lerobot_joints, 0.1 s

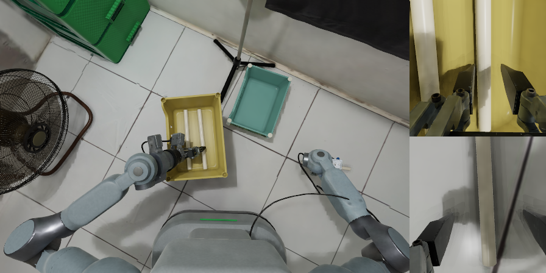R joints -57 40 -13 76 140 31 57, 281 -495 24, -5 -32 -95, -99 15 0, 75. L joints 43 -27 16 -127 -133 24 -47, 342 73 334, 25 -54 -80, 7 -82 57, 28. Camera 294 11 1231, 11 5 -99, 1 -100 -5
{"right_j1.pos": -56.9, "right_j2.pos": 40.1, "right_j3.pos": -13.1, "right_j4.pos": 75.7, "right_j5.pos": 139.6, "right_j6.pos": 31.3, "right_j7.pos": 57.0, "right_grip.pos": 74, "left_j1.pos": 42.5, "left_j2.pos": -26.9, "left_j3.pos": 16.5, "left_j4.pos": -126.9, "left_j5.pos": -133.1, "left_j6.pos": 24.2, "left_j7.pos": -46.6, "left_grip.pos": 28}

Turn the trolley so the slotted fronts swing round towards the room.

{"right_j1.pos": -56.7, "right_j2.pos": 40.9, "right_j3.pos": -13.1, "right_j4.pos": 73.9, "right_j5.pos": 139.5, "right_j6.pos": 30.5, "right_j7.pos": 56.2, "right_grip.pos": 74, "left_j1.pos": 42.5, "left_j2.pos": -26.9, "left_j3.pos": 16.5, "left_j4.pos": -126.9, "left_j5.pos": -133.1, "left_j6.pos": 24.2, "left_j7.pos": -46.6, "left_grip.pos": 29}
